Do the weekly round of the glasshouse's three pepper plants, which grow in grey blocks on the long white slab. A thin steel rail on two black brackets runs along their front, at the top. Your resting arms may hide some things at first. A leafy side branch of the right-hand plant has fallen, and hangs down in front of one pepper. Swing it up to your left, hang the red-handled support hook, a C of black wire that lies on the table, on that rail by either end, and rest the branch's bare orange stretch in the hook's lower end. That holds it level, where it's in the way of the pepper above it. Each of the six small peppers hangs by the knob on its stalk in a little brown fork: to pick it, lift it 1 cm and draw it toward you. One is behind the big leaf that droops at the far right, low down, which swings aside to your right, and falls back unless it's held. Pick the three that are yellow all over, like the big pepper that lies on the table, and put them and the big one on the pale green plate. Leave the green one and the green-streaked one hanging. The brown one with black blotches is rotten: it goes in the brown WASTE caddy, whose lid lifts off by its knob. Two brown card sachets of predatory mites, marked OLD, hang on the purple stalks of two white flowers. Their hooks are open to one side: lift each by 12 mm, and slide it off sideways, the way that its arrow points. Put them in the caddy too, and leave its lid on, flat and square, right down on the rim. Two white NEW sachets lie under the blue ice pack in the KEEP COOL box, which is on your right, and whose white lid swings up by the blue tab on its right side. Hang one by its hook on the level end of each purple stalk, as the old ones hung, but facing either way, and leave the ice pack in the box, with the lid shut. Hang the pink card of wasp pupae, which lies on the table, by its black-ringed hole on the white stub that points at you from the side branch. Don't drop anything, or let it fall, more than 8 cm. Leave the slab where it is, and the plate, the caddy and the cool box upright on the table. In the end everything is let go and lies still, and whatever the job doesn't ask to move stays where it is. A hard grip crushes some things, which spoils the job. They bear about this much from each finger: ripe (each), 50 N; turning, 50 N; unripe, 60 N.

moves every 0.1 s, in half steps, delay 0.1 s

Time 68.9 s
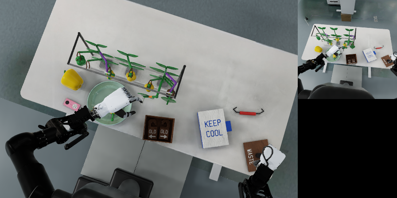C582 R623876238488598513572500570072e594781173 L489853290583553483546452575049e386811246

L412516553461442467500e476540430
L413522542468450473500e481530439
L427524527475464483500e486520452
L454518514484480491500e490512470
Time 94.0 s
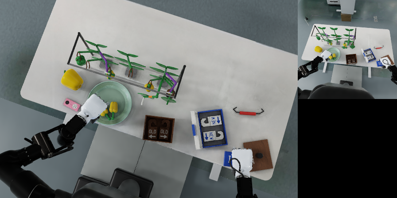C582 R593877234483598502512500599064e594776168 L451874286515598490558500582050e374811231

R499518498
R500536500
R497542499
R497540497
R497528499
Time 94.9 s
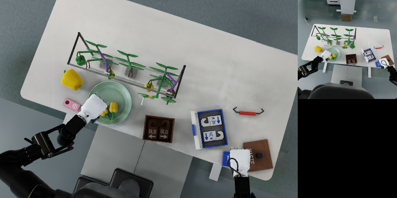C582 R594886233483599502512500599065e594782172 L451874286515598490558500582050e374811231

hold
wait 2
R500484500
R500466500
R503456501502502499486
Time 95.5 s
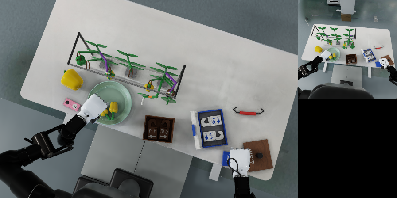C582 R593884233483598502512500599067e594780171 L451874286515598490558500582050e374811231

R503456503502502499486
R503472503502500499494
R503488503
hold
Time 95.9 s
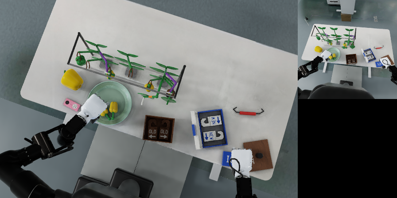C582 R593878233483599502513500599059e594776168 L451874286515598490558500582050e374811231

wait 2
R501500515500496500500e500504506
R498500549501486496500e500516523
R491500590502476493500e497532546
R476502620502472495500e492546564
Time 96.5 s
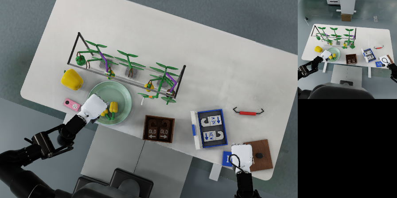C582 R593877241485599502506499600059e594779171 L451874286515598490558500582050e374811231

R465504632501474497500e485558573
R452506626499478504500e477566574
R446510607496486512500e470568567
R447516579494494515500e467562558
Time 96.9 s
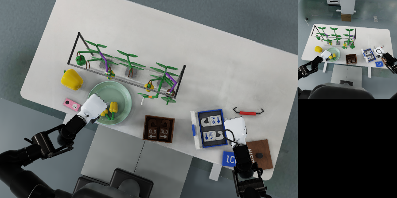C582 R587875267485599501489497599059e591789184 L451874286515598490558500582050e374811231

R452520550493498515500e470550542
R467518526493498511500e479534526
R484512510e491514511
R494506500
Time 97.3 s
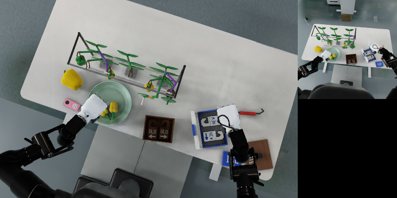C582 R580877277477597497487500599059e586798192 L451874286515598490558500582050e374811231

hold
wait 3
R500522500
R500544500
R496542495
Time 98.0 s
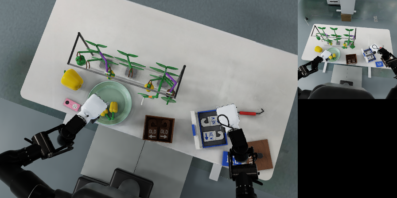C582 R580880278477597498487499599059e585799192 L451874286515598490558500582050e374811231

R494528496
R497514499
R499510498
R499508496498500501470
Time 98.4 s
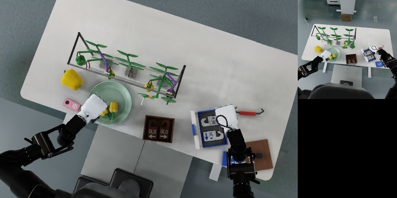C582 R579884278476597498487499599058e583802194 L451874286515598490558500582050e374811231

R499508496498500501470
R499504498500500500489
R499504498500500500489
R499504498500500500489
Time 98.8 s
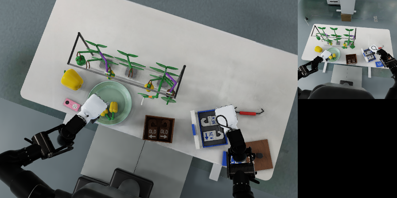C582 R579885278476597497487499599041e583802194 L451874286515598490558500582050e374811231

R499486498
R499468498
R505454502
R506450504
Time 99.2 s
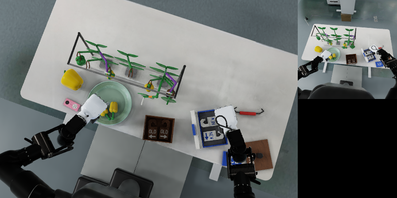C582 R579882277476597496487501599041e584801193 L451874286515598490558500582050e374811231

R506468504
R506484504
R503496501
R501496502
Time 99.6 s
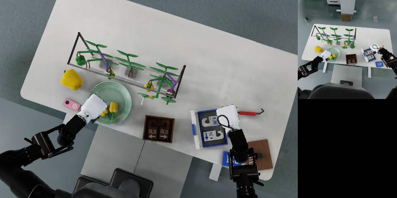C582 R579877277476597497487500599041e586798191 L451874286515598490558500582050e374811231

R501496504
R501496504
R501496502
hold
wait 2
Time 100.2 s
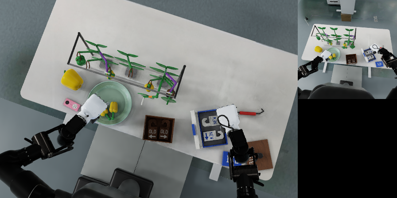C582 R579877277476597497487500599041e586797191 L451874286515598490558500582050e374811231

hold
R493456517507498508490
R486410532514494516490
R483402531516492516490
R479418520515492514490
R470434510512490511490
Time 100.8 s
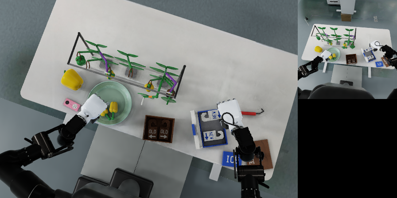C582 R575861282466594505483489598041e588793190 L451874286515598490558500582050e374811231

R464440506511488509490
R452448502511484509490
R447454499513482506490
R440462493512482504490
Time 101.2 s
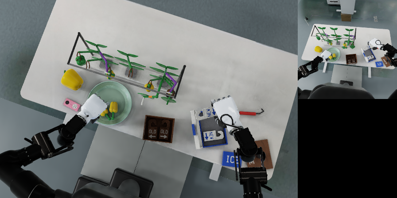C582 R567849284459591509475479594041e589790187 L451874286515598490558500582050e374811231

R437468490512482504490
R437470490511482502490
R459482493507488502490
R458482489509488501490
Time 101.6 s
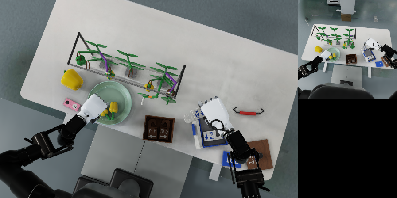C582 R554842282455589511464470589041e590789186 L451874286515598490558500582050e374811231

R446478485513484502490
R437476482513482502490
R459486486508488499490
R459482485511488501490
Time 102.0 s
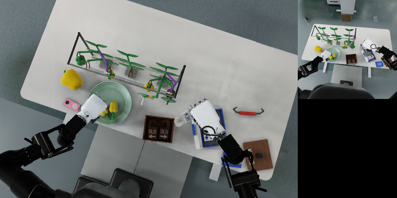C582 R543838280453587514455463581041e591789184 L451874286515598490558500582050e374811231

R449476480513484502490
R439474476514482504490
R461482484509488501490
R460482482509488501490
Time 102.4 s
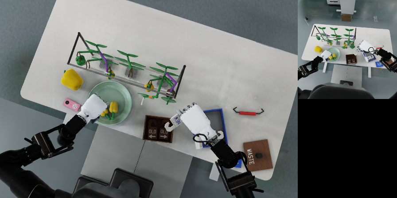C582 R533832276450585517448455572041e591789183 L451874286515598490558500582050e374811231

R450474477514484504490
R440472472515480506490
R462484481508488504490
R461482479508488504490
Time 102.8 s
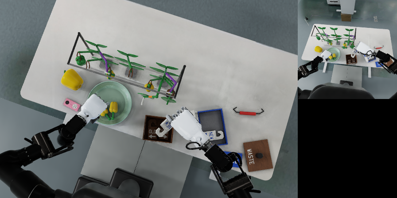C582 R523827272446582519442448562041e591789183 L451874286515598490558500582050e374811231

R449476473512482504490
R440472468512480504490
R459482478507486502490
R459482478508486504490
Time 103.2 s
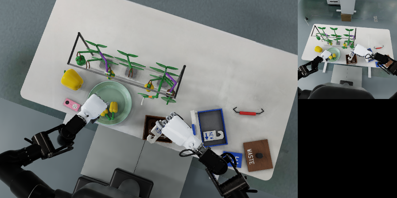C582 R514822267442579518437442551041e591789183 L451874286515598490558500582050e374811231

R448476471510482505490
R439474464512480504490
R458482476508486504490
R458480476508486504490
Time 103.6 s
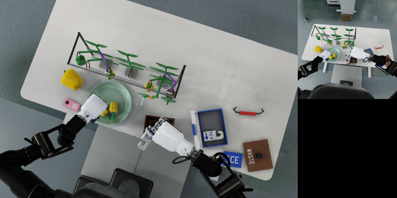C582 R504818261438576517433437540041e590790185 L451874286515598490558500582050e374811231

R450474471512484504490
R445472468512484504490
R460480476510488503490
R468482481508490504490
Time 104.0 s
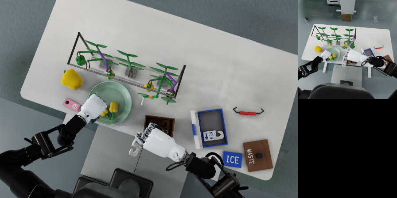C582 R495813256434574516432433528041e589791187 L451874286515598490558500582050e374811231

R473484484507492502490
R475486483507492502490
R478488486505494502490
R483490489505494502490
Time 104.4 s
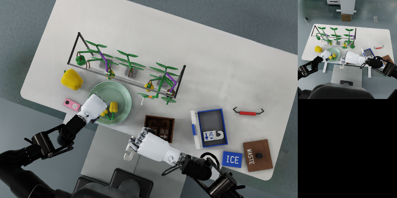C582 R490810253432572516431430521041e588791189 L451874286515598490558500582050e374811231

R487492492504496501490
R487494494503496501490
R489494491
R489494491503496501490
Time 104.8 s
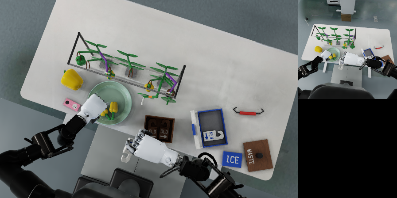C582 R488808251431570516432429518041e588792190 L451874286515598490558500582050e374811231

R489494493
R492496496
R497498497
hold
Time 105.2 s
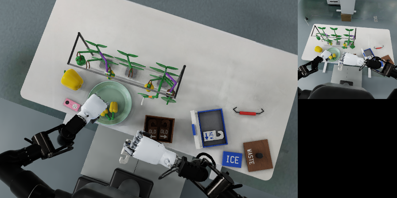C582 R486807250430570516432429516041e588792190 L451874286515598490558500582050e374811231

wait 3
Le501500502
L499502498496500499500e502498506
L501502496489498499500e501494510
L502502495485496499500e503492516
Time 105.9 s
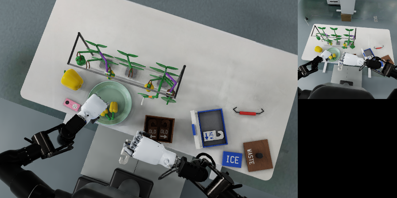C582 R486807250430570515432429516041e588792190 L451874285515598488558501582051e374811232

L504500494482496498500e505488520
L504498492480496496500e504484524
L505492490476496498500e505482526
L507486489473494496500e506480530
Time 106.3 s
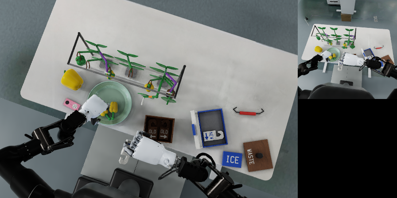C582 R486807250430570516432429516041e588792190 L452875282518595473555513582051e375808236

L511480488471494495500e506476530
L513474487470494493500e506474530
L517466488470496493500e506472530
L516460486470496491500e508470529
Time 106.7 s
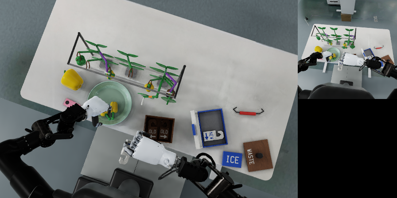C582 R486807250430570516432429516041e588792190 L455871277523585452553530579051e376804241

L521450487471496489500e505468526
L521444487471496489500e507468525
L525436487470496487500e506468523
L524432490472496486500e505468521
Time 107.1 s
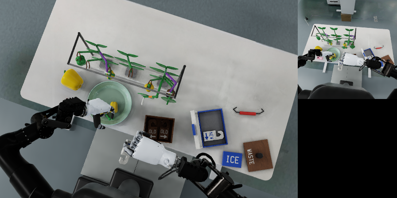C582 R486807250430570516432429516041e588792190 L460861272531568434554544572051e377798247

L524430490476498487500e504468518
L523430492478498486500e503470516
L521430493480500486500e505472513
L519436494483500487500e504474511
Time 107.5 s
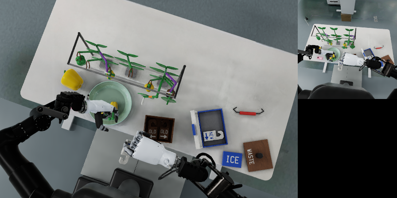C582 R486807250430570516432429516041e588792190 L465847269539551423558552563051e378792250

L518442496485500488500e503478509
L512450498488500489500e502482506
L508462499491500492500e501488504
L506478500494500496500e501492502
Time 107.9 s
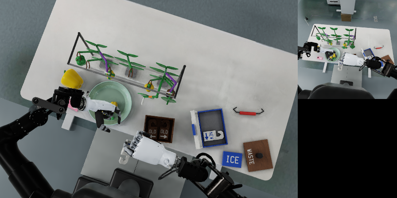C582 R486807250430570516432429516041e588792190 L468836267542539418562553557051e379788252

L503490501e500496500
L500496500
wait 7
L501498497e499500498
L504498488493498498500e500500500
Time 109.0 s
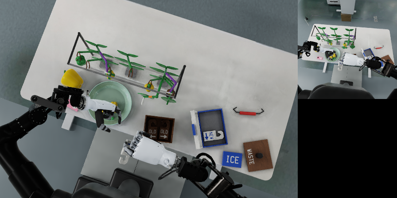C582 R486807250430570516432429516041e588792190 L468834267543537417563554556051e379787252

L507498477484498497500e500500500
L508498468476498498500e503500501
L510492461472498497500e503500503
L513486458466498495500e504498505
